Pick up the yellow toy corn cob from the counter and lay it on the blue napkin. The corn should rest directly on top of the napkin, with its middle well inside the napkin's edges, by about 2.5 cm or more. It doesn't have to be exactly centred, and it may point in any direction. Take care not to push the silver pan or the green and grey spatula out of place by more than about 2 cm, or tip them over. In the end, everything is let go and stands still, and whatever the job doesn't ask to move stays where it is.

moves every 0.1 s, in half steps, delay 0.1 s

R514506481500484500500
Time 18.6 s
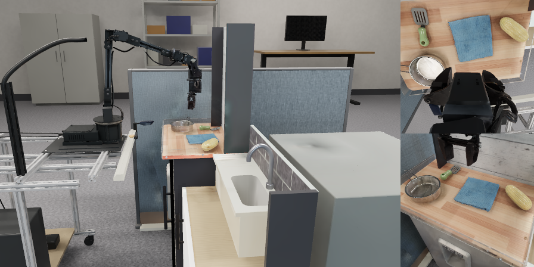C517 R493566539497600493500507600056

R529510469500466502500
R539516448500450504500
R549524437500440504500
R551528431500442504500
R549532433500440504500
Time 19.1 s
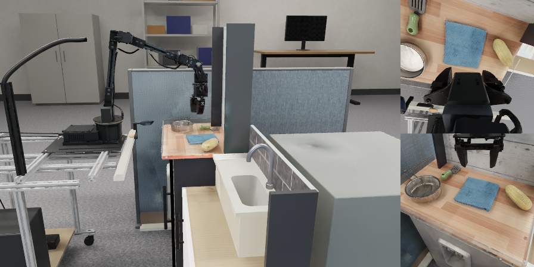C517 R501570527498600492452506587056

R545538432500440504500
R543544436500438504500
R535542447500450504500
R526540460500462504500
R519530476500472504500
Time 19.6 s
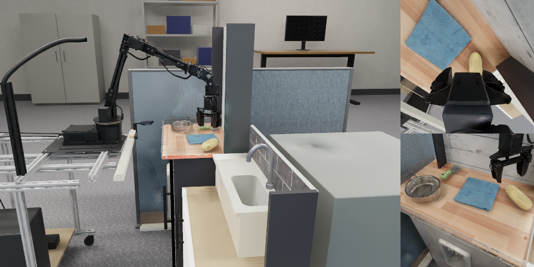C517 R510579513500600491415505552056

R514522483500482502500
R511512493500490500500
R506504499
R506502501
R506502501
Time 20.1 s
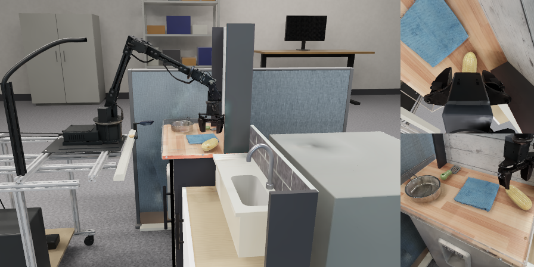C517 R511581511500600491411505546056

R506502501
R504504500
hold
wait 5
R498526500
R494554497500502502500
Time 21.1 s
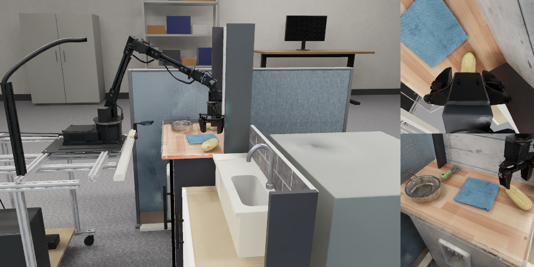C517 R513583511502600491411506545056

R490560495
R489558493
R492534495500502504494
R492514497500502504494
R494504497500502502488
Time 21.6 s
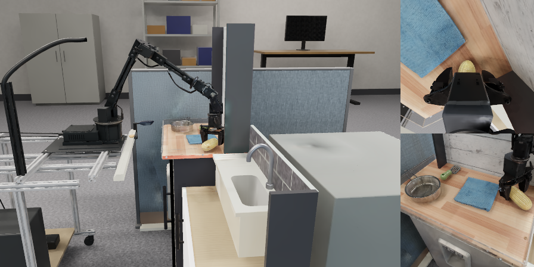C517 R513592510501600491411505545051

R494504499500502502488
R494502499500502500488
R496502500500500500488
R498502500500500500488
R500500500500502500488
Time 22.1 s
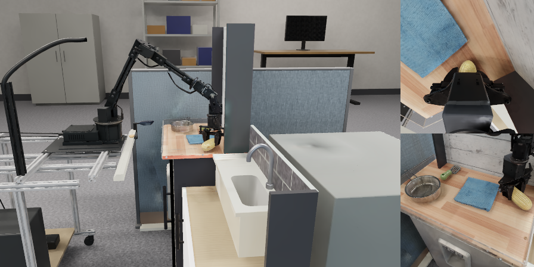C517 R512593510500600491411505545031

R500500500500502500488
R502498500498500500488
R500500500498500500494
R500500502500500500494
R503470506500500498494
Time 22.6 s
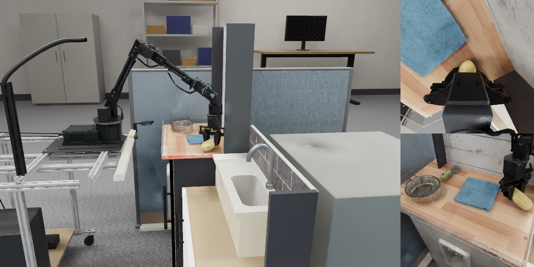C517 R512593510500600490411505545030

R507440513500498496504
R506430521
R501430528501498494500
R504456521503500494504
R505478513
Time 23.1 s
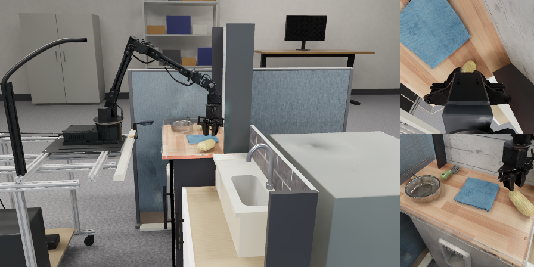C517 R511583512500599490411505544021

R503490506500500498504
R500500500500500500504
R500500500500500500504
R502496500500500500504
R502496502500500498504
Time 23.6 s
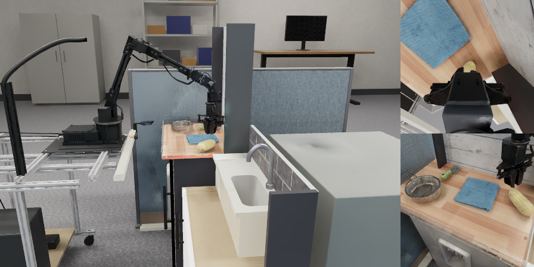C517 R511583512500599490411505545011

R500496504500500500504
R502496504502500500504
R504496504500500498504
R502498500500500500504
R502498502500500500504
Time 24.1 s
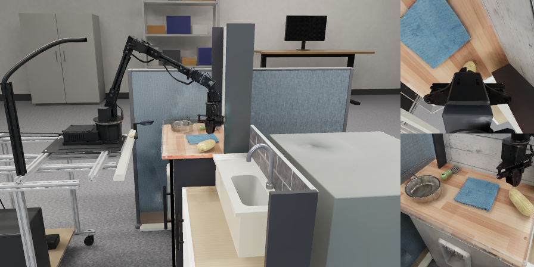C517 R511583512500599490411505545001

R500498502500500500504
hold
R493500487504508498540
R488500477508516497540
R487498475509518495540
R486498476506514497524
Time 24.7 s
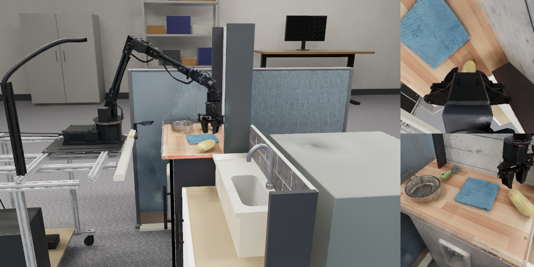C517 R510582510501600493413505549045

R488500483506512497511
R489498485504512496500
R490498483504512496500
R491498485506512497500
R489498485506512497500
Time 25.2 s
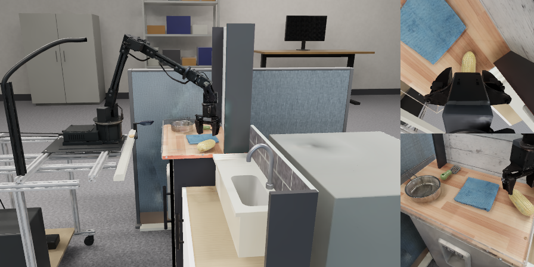C517 R508582507503600497418504558055

R491498487504508496500
R495500491
R496500496
hold
hold
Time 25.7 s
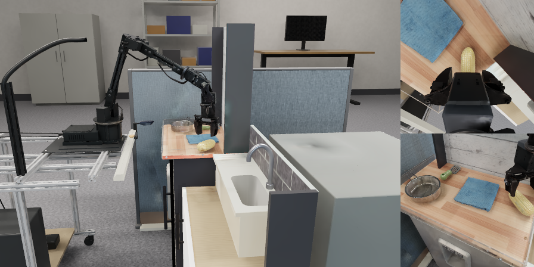C517 R507582505503600498420504560055

R498526500504502498500
R498556500506504499500
R496564500
R496564502
R494538499502498504494
R494518501502498504494
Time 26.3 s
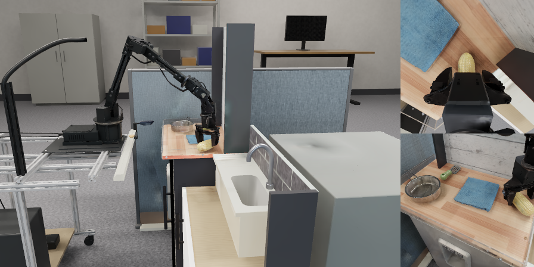C517 R508592505506600500422505562053

R496508500502498502488
R496508500502500502488
R496506502502500502488
R496506500500498502488
R496506500500500502488
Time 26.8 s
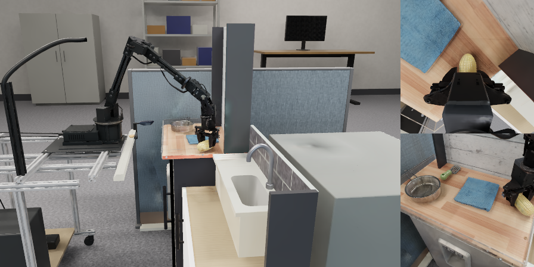C517 R508592506506600501421504562032

R498504500500500502488
R498504500500500500488
R498504500500500500488
R498502500500500500494
R498502500500500500494
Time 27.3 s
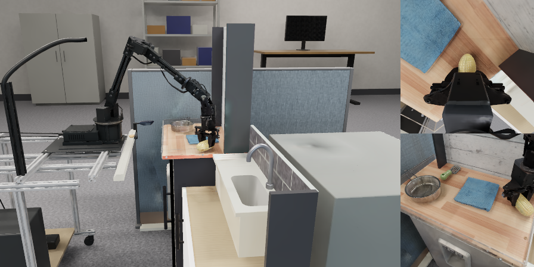C517 R508592506506600501421504562030

R504472502498500500494
R507444507498498498504
R507430515
R508426521499498494500
R511446513497500492500
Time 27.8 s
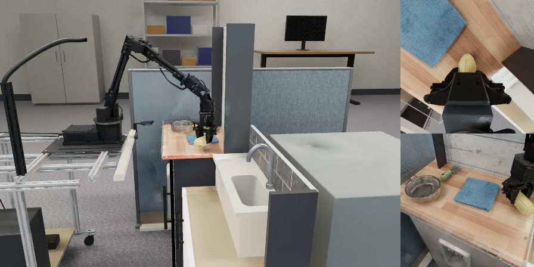C517 R506586507502600502421500562030

R511468507497500492500
R508480503
R508482503
R508484503
R508482503
R506486501
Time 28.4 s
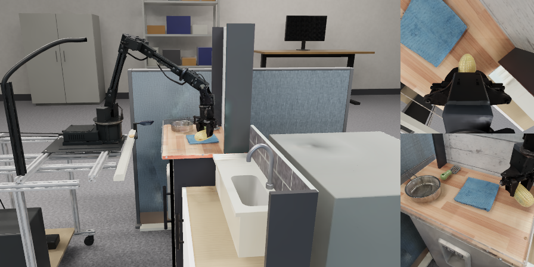C517 R507583508505600502421503562030

R504492500
R502496500
hold
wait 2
R495498530502500504500
R488498559
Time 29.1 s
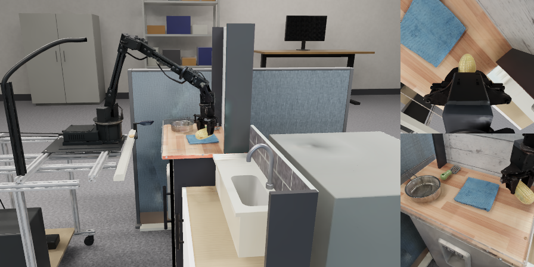C517 R507582509505600501422503563030

R487496565502496504500
R489504567
R487516569504500504500
R487520567
R491526551
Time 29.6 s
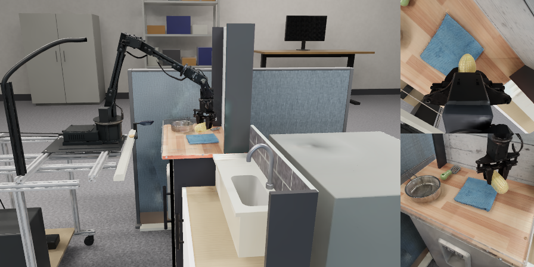C517 R506581526503600502422501562030

R492536537
R491536527502500504500
R490532521501500506500
R490532517501500506500
R491526513
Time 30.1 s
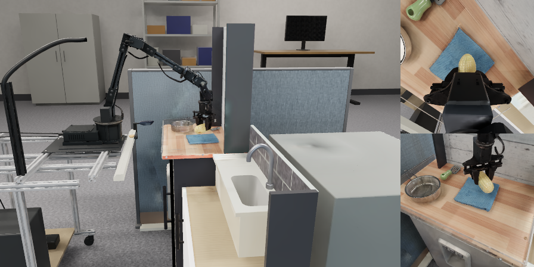C517 R506585532504600502421502561030

R493524507
R493524505
R491528505
R492528503
R491528505
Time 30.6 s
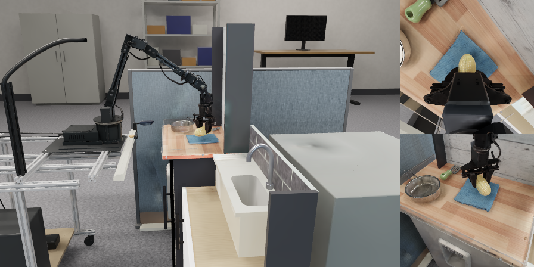C517 R506589533504600502421502561030

R492522503
R494516503
R494512503
R494512503
R494512503
R494512501
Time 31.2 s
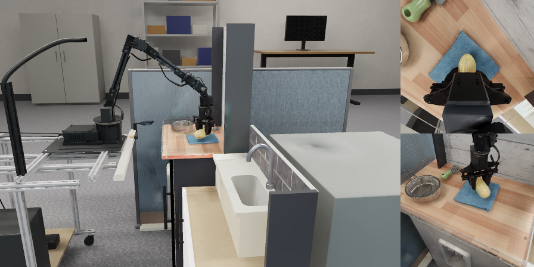C517 R505590533504600502421502561030

R494510501
R498506502
hold
hold
R498502500500500500520
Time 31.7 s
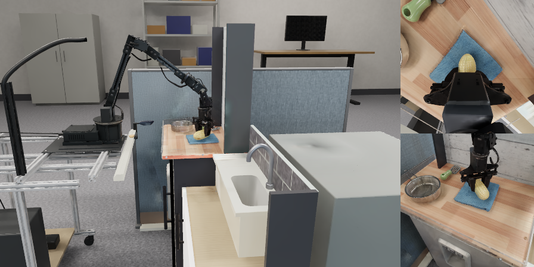C517 R505591534503600503421501561034

R498502500500500500520
R500500500500500500513
hold
hold
hold
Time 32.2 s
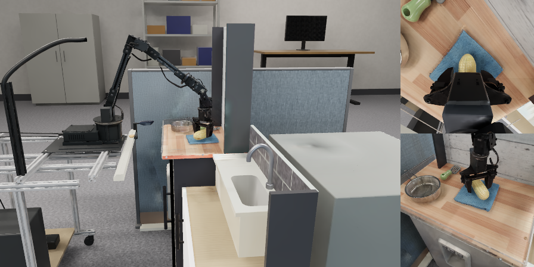C517 R504591534502600503421500561051

hold
R504460496500500498506
R509420495498500496506
R497396494
R489384493499500492500
R493426493499500492500
R503468494499498492500
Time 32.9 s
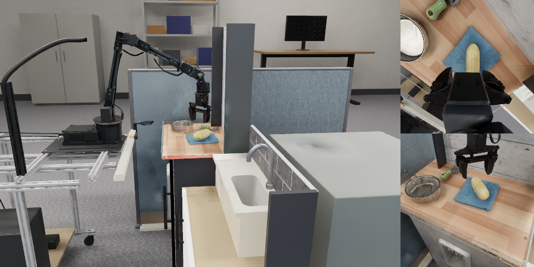C517 R501574534502600504422499562056

R503490494
R505492494
R503492494
R503492494
R503492494
R502494496
R502496498
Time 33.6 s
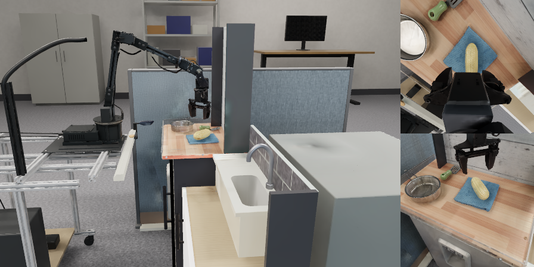C517 R501574533503600503421500562056

hold
hold
hold
hold
hold
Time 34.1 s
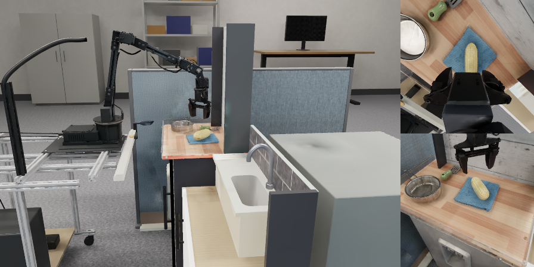C517 R501573533503600503421500562056

hold
hold
hold
hold
hold
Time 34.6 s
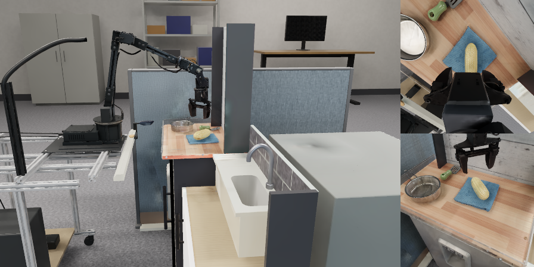C517 R501573533503600503421501562056

hold
hold
hold
hold
hold
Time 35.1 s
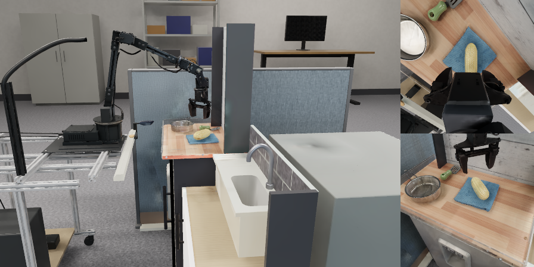C517 R501573533503600503421501562056

done
